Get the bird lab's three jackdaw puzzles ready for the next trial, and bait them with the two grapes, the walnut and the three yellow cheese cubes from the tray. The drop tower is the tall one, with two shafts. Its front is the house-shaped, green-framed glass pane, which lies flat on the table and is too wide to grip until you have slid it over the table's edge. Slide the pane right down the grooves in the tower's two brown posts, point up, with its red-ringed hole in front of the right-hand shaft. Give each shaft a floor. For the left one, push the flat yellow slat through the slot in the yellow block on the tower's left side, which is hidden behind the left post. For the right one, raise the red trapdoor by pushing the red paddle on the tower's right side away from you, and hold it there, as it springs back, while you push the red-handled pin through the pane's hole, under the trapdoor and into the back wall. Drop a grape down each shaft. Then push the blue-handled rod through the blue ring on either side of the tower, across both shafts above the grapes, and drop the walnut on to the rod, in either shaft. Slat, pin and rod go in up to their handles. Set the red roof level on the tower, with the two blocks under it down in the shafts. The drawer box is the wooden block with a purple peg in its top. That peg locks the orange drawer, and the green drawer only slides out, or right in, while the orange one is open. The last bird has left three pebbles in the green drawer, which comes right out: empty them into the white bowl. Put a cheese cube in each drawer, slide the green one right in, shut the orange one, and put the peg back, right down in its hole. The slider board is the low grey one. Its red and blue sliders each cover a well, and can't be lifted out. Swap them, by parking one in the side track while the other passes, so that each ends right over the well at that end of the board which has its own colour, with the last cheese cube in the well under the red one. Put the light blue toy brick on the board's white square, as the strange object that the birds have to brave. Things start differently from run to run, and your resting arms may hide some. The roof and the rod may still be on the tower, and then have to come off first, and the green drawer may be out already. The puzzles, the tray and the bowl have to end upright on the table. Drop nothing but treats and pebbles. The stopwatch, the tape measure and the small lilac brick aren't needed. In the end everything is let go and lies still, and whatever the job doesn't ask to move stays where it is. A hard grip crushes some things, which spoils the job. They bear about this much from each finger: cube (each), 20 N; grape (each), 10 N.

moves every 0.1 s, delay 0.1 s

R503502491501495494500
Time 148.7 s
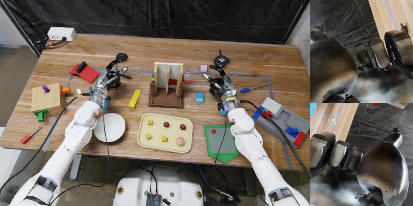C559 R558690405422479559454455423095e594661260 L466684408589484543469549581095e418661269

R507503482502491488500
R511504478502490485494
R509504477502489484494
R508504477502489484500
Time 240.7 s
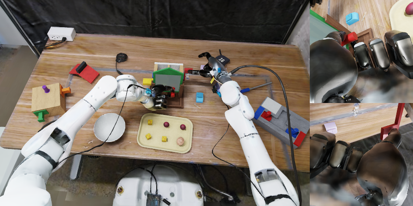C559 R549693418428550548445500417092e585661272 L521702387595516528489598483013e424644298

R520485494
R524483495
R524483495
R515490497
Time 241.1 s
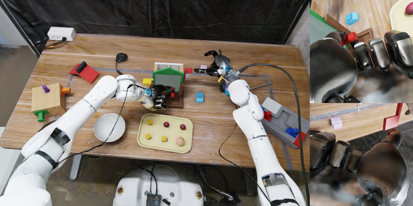C559 R555687415428550548445500416092e588661269 L521702387595516528489598483013e424644298

R507497499
hold
hold
hold
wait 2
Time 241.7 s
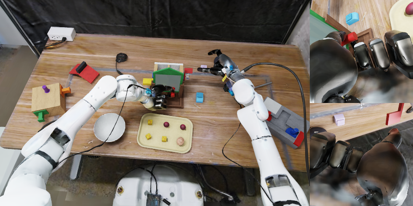C559 R558685415428550548445500417092e590660268 L521702387595516528488598483013e424644298

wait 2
L500500500500500500524
L500500500500500500524
L500500500500500500516
L501501498
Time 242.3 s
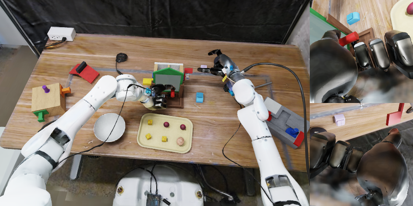C559 R558685415428550548445500417092e590660268 L521702387595516528489598484030e424644298

L501501498
L501501498
hold
R508496491501499499500 L488498493
R516492483501497497500 L475496487
R509498477501492492490 L467494485502502503500
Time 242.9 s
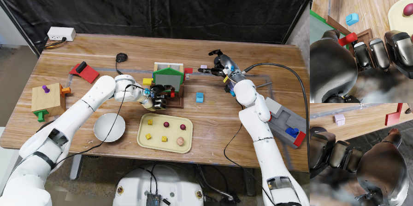C559 R559684412428550547446501416092e592660266 L518701386595515527489598484032e422644297

R496504474501488488490 L469491484503505505500
R488509472501487487488 L475485484506509508500
R485511471501486486492 L478482485508511510500
R485511470501486486489 L480480485509512511500
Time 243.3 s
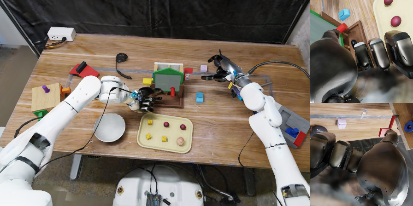C559 R558685402430561537461510409077e599658260 L506698379595523520479597491032e412641293

R485510471501486486492 L480479486509513512500
R485510471501486486490 L479480486509513512500
R485510471500487486493 L480479486509512511500
R485510470500487486494 L480480485509512511500
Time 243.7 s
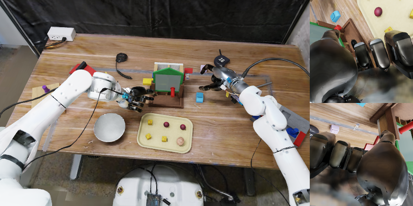C559 R553689391438575524482516403060e606654257 L498691373593537506463592508032e404634293

R484509470500487486500e517486497 L481479485509513511500e479470499
R484510470500487486494e516486499 L481479485509513511500e479467499
R484510470500487485500 L480480485509513512500
R484508470500487485500 L481482483508513512500
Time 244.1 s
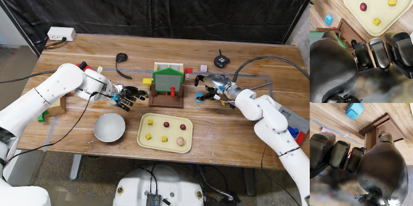C559 R547693379452586513503517401050e612649256 L489684367586551496452583528032e396624292

R483507471500488485500 L481481484508513512500
R483507471500488485500 L481481486509513511500e484470494
R482507470500488486500 L482481487509513511500e484468492
R483507470500488485500 L481484487508512512500
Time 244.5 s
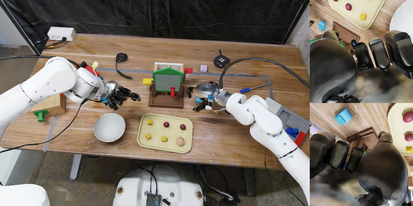C559 R541697368470595505522512403049e615646256 L480677361575565489446570547032e391615290

R482507469500488485500 L482485487508513512500
R481507469500489485500 L481487489507513513500
R481508469500489485500 L482488489507512513500
R484517478500492490500 L483489490507512512500e491476490
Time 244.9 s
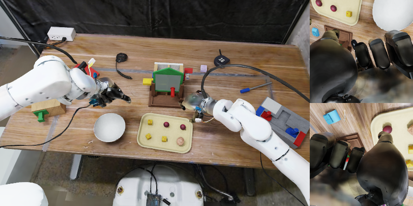C559 R536700356493600501539504408049e615646258 L472672358560579485445554564032e386607286

R488526487500495495500 L482490490507513512500e489475485
R495520493499498498500 L481491491508513511500
R498509496 L483493491508514510500
L483496491507513510500
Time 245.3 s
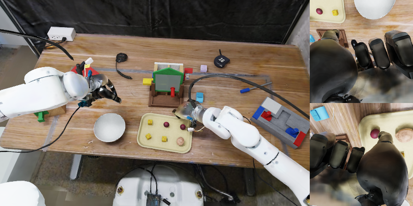C559 R532707351500600500544500410049e613647259 L464667356543590488450535580032e382599281

L483498490506512511500
L482499491505511513500
L483500492504511514500
L484500494503510514500
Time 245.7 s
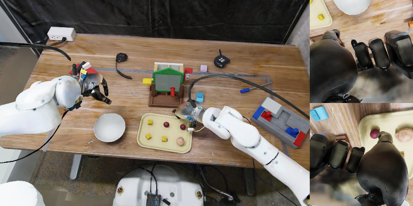C559 R532707351500600500544500410049e613647259 L455665356524597493460516590032e379596273

L483503493503509514500
L482504494503508515500
L482505493501508515500
L481505494500508515500e500513488
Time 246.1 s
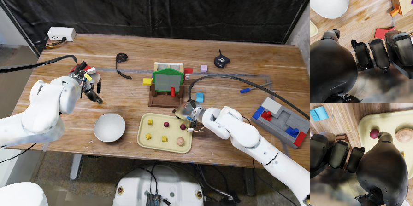C559 R532707351500600500544500410049e613647259 L448663356500600499469501595032e379600271

L480504497501508516500e500511489
L478504498502507517500
L479504497501506517500
L487504497500503510500
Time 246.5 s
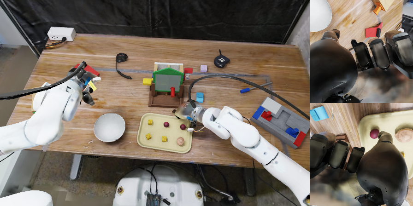C559 R532707351500600500544500410049e613647259 L439663356474596506483489598032e379604267

L491504498501505504500
L489501500503510502500
L485500499505513501500e500536438
L482501497506516501500e503551428
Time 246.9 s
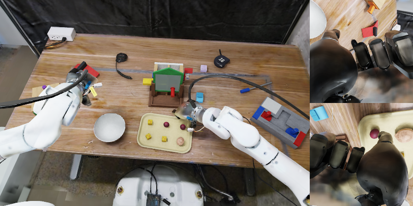C559 R532707351500600500544500410049e613647259 L439663357471595510490487599032e378607262

L476500496504511501500e504545436
L465502494504510501500e506541432
L463502494504510501500e507531437
L471503494503507500500
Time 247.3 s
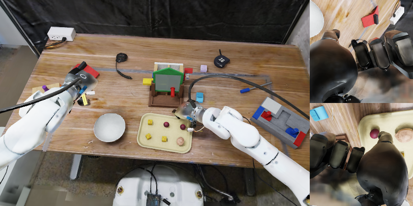C559 R532707351500600500544500410049e613647259 L436663357475594522510479597032e379621245

L481501498503507499500
L487500500503509499500
L487501500503509499500
L490501500502504499500
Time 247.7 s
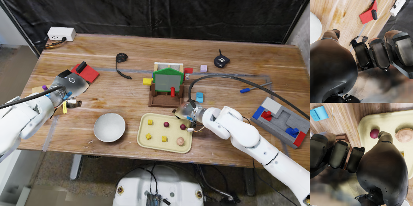C559 R532707351500600500544500410049e613647259 L432663356480593529521475594032e381625234

L493502499
L498501500
hold
hold
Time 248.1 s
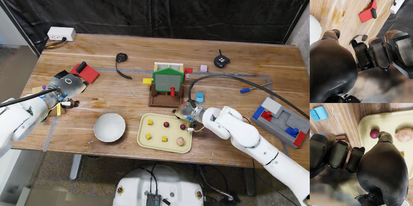C559 R532707351500600500544500410049e613648259 L430663356481593531523474594032e381626232

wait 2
R500509500
R500516501
R500518498
R500516497
R500513497
